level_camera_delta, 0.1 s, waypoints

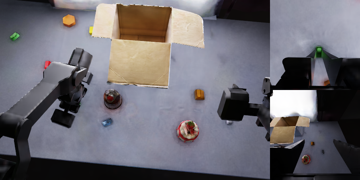R 262 461 182, 6 63 78, 100 2 -9, 85. L -205 730 245, -20 98 7, 31 0 95, 13. Camera 747, 0 93 37, 100 0 0

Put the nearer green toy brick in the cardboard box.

R500500500500500500501 L506481516505511500487
